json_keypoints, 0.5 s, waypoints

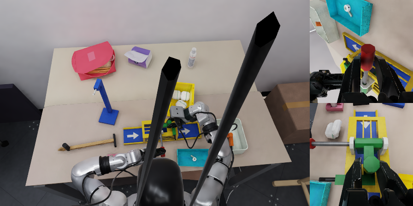R 346 -62 112, -4 71 -70, 100 5 0, 18. L 224 -30 95, 28 -67 -69, -2 71 -70, 18. Camera -49 21 1004, 49 -3 -87, -5 -100 1
{"right": {"points": [350.8, -147.9, 196.3, 327.4, -63.5, 112.0, 365.3, -61.5, 112.1]}, "left": {"points": [190.8, 50.4, 177.4, 223.6, -16.5, 81.4, 224.2, -43.6, 108.0]}}

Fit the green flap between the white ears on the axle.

{"right": {"points": [352.1, -148.2, 194.1, 335.8, -63.1, 110.0, 360.9, -62.0, 110.1]}, "left": {"points": [205.1, 49.9, 179.3, 237.6, -22.6, 88.6, 238.1, -38.9, 104.8]}}
